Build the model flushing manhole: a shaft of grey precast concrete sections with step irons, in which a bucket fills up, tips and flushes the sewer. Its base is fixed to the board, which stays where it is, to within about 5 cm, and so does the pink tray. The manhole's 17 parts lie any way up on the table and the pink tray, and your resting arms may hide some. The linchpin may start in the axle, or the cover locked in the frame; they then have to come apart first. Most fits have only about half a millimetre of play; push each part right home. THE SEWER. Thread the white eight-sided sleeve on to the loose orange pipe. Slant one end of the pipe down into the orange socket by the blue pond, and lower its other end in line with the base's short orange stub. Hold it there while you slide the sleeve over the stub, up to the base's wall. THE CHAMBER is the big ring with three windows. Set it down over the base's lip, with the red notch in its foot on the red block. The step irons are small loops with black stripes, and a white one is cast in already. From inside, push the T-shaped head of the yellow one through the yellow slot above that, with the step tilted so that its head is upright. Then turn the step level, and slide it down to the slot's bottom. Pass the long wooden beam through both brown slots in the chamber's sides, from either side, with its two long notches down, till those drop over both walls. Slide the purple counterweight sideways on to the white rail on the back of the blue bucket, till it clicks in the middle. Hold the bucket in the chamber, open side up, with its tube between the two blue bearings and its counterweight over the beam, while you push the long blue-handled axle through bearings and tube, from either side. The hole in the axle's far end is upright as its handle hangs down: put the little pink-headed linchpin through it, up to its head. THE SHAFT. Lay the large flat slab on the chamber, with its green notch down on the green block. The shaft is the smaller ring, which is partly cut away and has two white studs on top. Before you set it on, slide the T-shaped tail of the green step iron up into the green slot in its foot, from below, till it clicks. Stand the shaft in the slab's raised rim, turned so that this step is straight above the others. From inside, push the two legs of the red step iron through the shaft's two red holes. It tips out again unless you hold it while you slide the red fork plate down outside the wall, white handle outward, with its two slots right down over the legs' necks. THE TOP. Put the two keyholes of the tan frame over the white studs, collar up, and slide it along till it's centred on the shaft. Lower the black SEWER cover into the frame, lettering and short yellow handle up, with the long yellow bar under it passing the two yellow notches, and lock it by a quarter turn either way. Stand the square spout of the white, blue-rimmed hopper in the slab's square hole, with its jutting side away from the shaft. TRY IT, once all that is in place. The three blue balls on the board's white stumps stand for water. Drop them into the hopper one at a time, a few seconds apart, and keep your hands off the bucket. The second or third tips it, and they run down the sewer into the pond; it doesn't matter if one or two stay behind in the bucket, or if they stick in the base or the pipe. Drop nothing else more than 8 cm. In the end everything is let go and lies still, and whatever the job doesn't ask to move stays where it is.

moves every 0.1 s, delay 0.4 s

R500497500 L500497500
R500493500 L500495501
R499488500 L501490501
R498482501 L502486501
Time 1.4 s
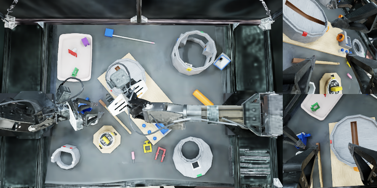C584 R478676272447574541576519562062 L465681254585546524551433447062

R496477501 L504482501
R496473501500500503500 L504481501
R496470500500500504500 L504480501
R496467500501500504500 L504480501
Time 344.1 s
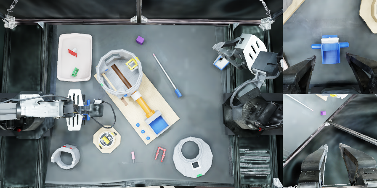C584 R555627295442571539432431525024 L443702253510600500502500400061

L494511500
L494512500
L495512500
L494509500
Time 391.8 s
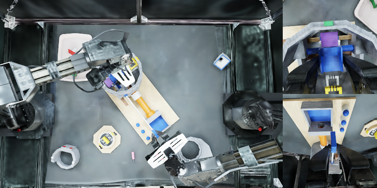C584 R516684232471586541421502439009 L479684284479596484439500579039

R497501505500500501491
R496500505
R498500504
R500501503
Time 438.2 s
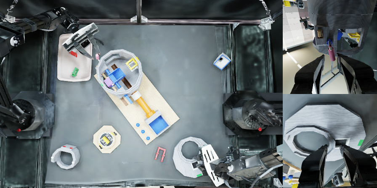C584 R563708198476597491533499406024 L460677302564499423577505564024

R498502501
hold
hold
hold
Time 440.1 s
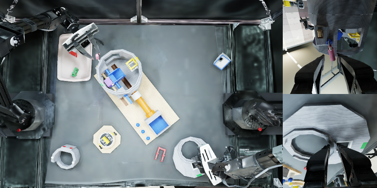C584 R562711198475597491532499405013 L460676302564499423577505564024

R442461495499514503490 L497494516495494508500
R429463501499517502490 L508487509493490510500
R427465506499518502490 L517480501493488512500
R429465513500518502490 L527473491487483517500
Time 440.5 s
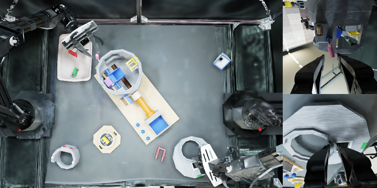C584 R558703199475597494528501404013 L459675305564500423577506563024

R430465516500518502490 L535467485482479520500
R432464523500518502490 L535465482476476521500
R434464528499518502490 L531466482473474520500
R437463535499518503490 L522471483470474518500
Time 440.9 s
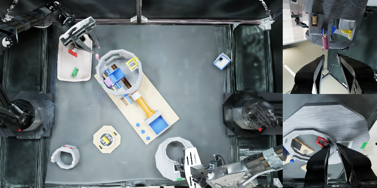C584 R534693201474596500506502400013 L464669306574503432565525572024

R440463539499518503490 L516475484468474516500
R444463546499518503490 L508481485466475513500
R448463550499518503490 L502487486464475511500
R454463555499518503490 L496493488464476509500
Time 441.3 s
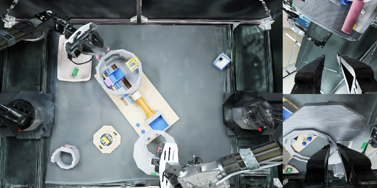C584 R512684212475596507484503401013 L475655300589506455532561573024

R458463557498518503490 L492498489464478508500
R465464558498517503490 L491504493470483506500
R470466559499517503490 L491508496476486504500
R476466563499517504490 L495509500485491502500
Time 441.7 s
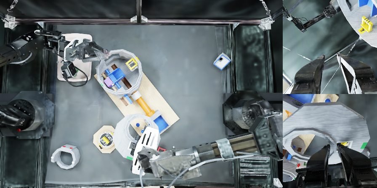C584 R494675229477596513462503407013 L477647294598506481504588546024

R480466565499517504490 L498510501492496502500
R486473570499518504490 L500511502495499502500
R490482573499519503490 L500510503495499502500
R494492569499517504490 L500510503495499502500
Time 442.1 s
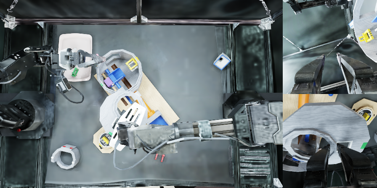C584 R483667254481597517442503419013 L474645291600505496495598521024

R498500565499516504490 L500510503496499502500
R498502540500510504490 L500509502496499502500
R497500518500505504490 L500506502
R496494501501501504490 L500503502
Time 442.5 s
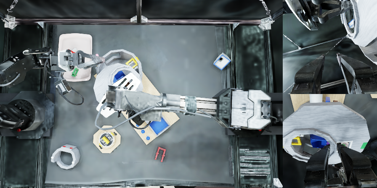C584 R481666276485597519427502432013 L474645291600506496495598520024

R498494497501500503490 L500502501
R499492496
R499492496
R499492496
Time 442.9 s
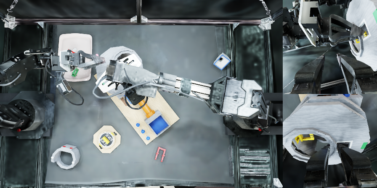C584 R481670288485597520421501439013 L474648291600507497494598517024

R499492495
R499492495
R499492496
R499492497
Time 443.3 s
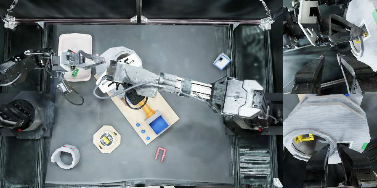C584 R480670288485597520421501439013 L474648291600507497494598516024

R499493497
R500493500
R500493502
R500494502
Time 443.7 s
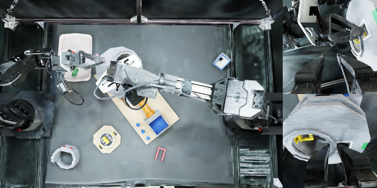C584 R480670287485597521421501439013 L474648291600507497493598516024

R500497502
R500498502
R500497502
R500498502
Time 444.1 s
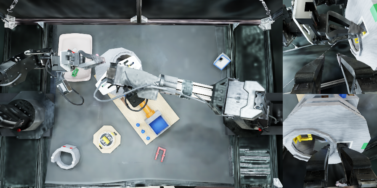C584 R480669286484596521421500438013 L474648291600507497493598516024

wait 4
R499501501501502499490
R499503500502503498490
R499506500501502498490
R499510498
R498513498
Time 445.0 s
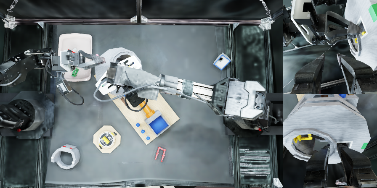C584 R480667286483596521421500439013 L474648292600507497493598516024

R498513498
R498513498
R499509498
R499505498
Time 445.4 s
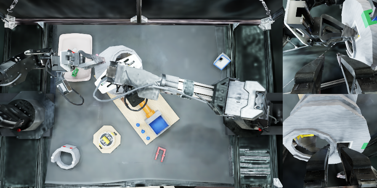C584 R480665287483596523420500440013 L474648291600507497493598516024

R499502498
R500502499
hold
hold
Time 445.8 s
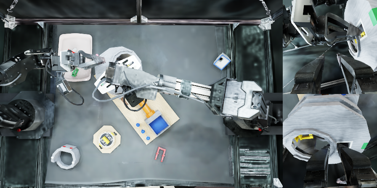C584 R480668287485596522420501440013 L474648291600507497493598516024

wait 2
R501502500
R501503500
R501503500501500500490
R501503500
R501501499
R501500499
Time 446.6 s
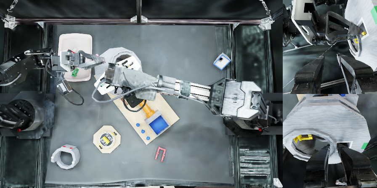C584 R480669287485596522420501440013 L474648291600507497493598516024

hold
R501498500
R501499500
hold
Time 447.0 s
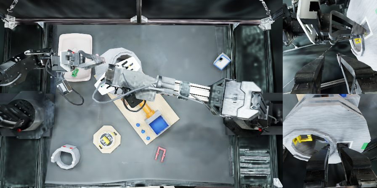C584 R480671287486596523420502440013 L474648291600507497493598516024

hold
hold
R501498499
R501498499
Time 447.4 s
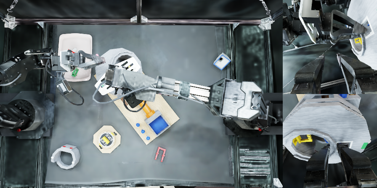C584 R480671287486596523420503440013 L474648291600507497493598516024

hold
hold
hold
R500498500500500500516
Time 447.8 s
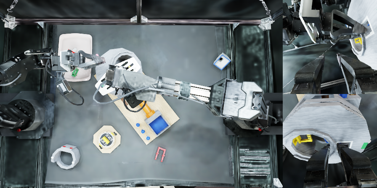C584 R480671287485596524420502440013 L474648291600507497493598516024

R500498500500500500516
R500498500500500500513
hold
R499498501
R499498500
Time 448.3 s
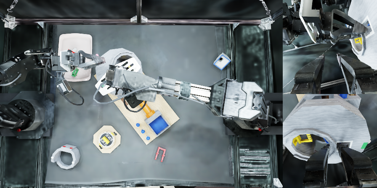C584 R480671286485596523420502440026 L474648291600507497493598516024

R499498500
hold
hold
hold
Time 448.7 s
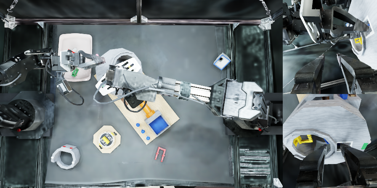C584 R480671286486596523420503440027 L474648291600507497493598516024

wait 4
R501495499
R502490499
R504476496500501501500
R506466493500501502500
R518449490498505509500 L501500494506504501500
R528438487496509514500 L502501489513507503500
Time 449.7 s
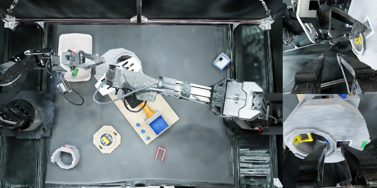C584 R480669286486596523420502441027 L474648291600507497493598516024

R539436485495511518500 L502503479524513504500
R545446483493511517500 L501503472532518505500
R550455482492511517500 L499505468538522506500
R554463482491512516500 L497507468540524506500
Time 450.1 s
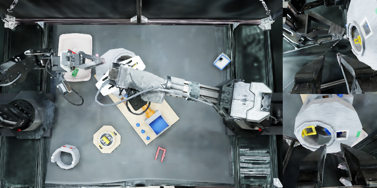C584 R485653284478595523416494445027 L474649290599510494492597521024

R557473483490513516500 L494510471540525505500
R559481484490512516500 L492511473540526504500
R559491484489512515500 L489513478540526504500
R558498483488512515500 L486515482540527504500
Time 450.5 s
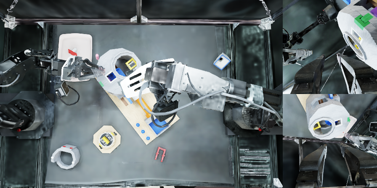C584 R505630276457588519414466461027 L473653278593526475496575566024

R555508483487511514500 L484517488539528504500
R553515484487511513500 L482519492539529504500
R539520488489509510500 L480522499538530504500
R528522491491507506500 L478523503537531505500
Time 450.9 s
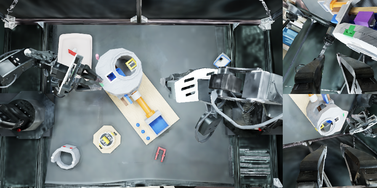C584 R525622270442580516419446477027 L469658270583543465515543589024

R511521496494504501500 L476526510536532506500
R500518500496502498500 L475529515535533507500
R494517501497501496500 L473530521533534508500
R493517502497501496500 L472530525532535509500
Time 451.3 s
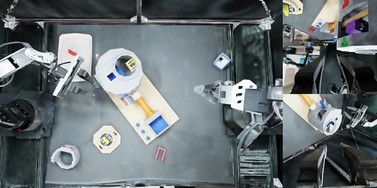C584 R542622265430570514429430492027 L461667268566565462547504588024

R493516502498501496500 L471528530530536509500
R493516502498501495500 L470526532529538510500
R495513502499501496500 L470523536527539511500
R497508501 L470521539525540512500
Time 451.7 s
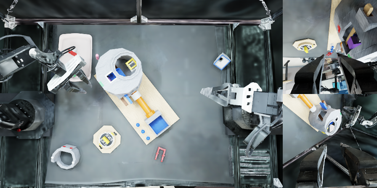C584 R544622264428568514430428494027 L451678273544584469579480559024

R498504501 L472520540523540513500
R499502500 L474520541521539513500
R500500500 L480517535516533511500
L486513529512526509500
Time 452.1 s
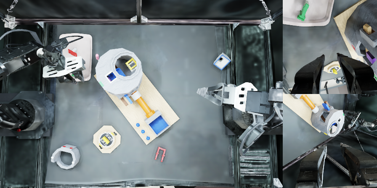C584 R543626265431571513428431495027 L438688284517597483599483504024

L494506520508516505500
L500501512505508501500
L503498508504504500500
L503498507503503499500
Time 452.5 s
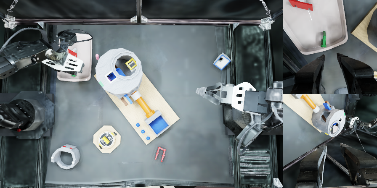C584 R542626265431571514428431496027 L430695293501600495595497470024

L503497506503503499500
L503497506503503499500
L502497505502503500500
L502498503
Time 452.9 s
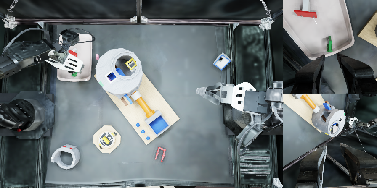C584 R542626265431572514427431496027 L429696294499600497594500465024

L502498502
L500500501
hold
hold
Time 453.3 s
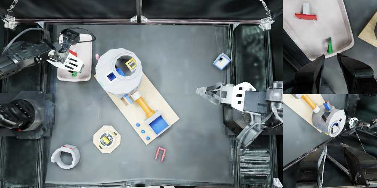C584 R542626265432572513427431496027 L430695296499600499593500463024

hold
L500500500500499500506
L500500500500499500506
hold
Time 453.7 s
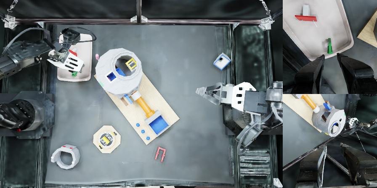C584 R542626265432572513427431496027 L430695296499600499593500462024

hold
hold
hold
L500506500
L501511501
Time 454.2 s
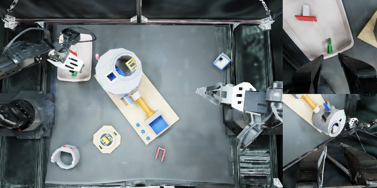C584 R542626265432572513427431496027 L430695296499600499593500462029

L500515501
L498517498
L497515497
L497513497
L497509497
L497508497
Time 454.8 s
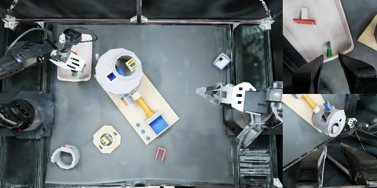C584 R542626265432572513427431496027 L431699297500600500593500463029

L496510496
L496511496
L497510497
L497507497
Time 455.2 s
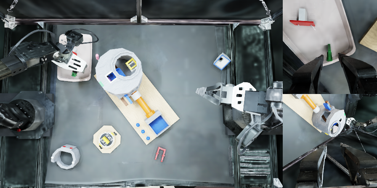C584 R542626265432572513427431496027 L431701297500600500593500463029

L496505497
L496504497
L496503496
L496503497
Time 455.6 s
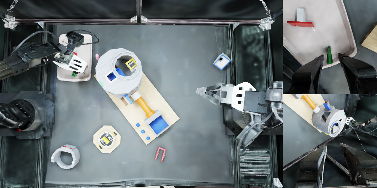C584 R542626265432572513427431496027 L431704297500600500593500462029

L496503496
L497502497
hold
hold
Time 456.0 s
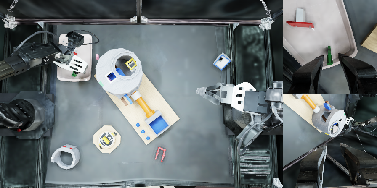C584 R542626265432572513427431496027 L431704297500600500593500462029

hold
hold
L500499500500500499470
L500500500500500499470
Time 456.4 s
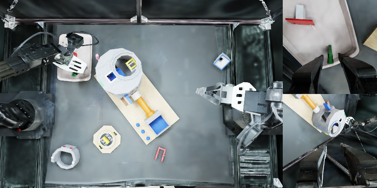C584 R542626265432572513427431496027 L430705296499600500593500463029

L500499501500500500484
L500499501500500500495
L500499501500500500495
L501499501500500499495
hold
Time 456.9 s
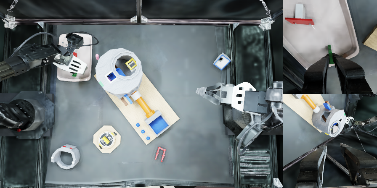C584 R542626265432572513427431496027 L430705296499600499593500463005

hold
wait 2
R496501500495504502500 L501497501
R492502500490508504500 L501495501
R486504500482515507500 L504484503500499499495
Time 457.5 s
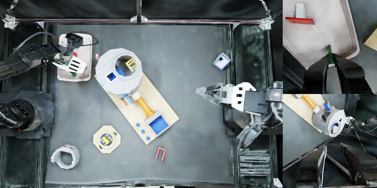C584 R542626265432572513427431496027 L430705296500600499593500463005

R482507501476520509500 L507474505500499498495
R479509502471522510490 L521459512502500493495
R478511503469523510490 L533449519504501489495
R478511504468525510494 L541443522505502486495
R479511504467524510500 L543442521505502486495
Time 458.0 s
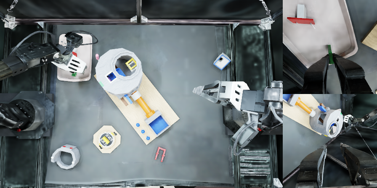C584 R538626264427567512435427521027 L431700296501600499593499464005

R480510505467523510500 L542440517506503485495
R480510507467523510500 L541439514506504484495
R480510508466523510500 L543442505504504483495
R480510508466523510500 L545447498503504483495
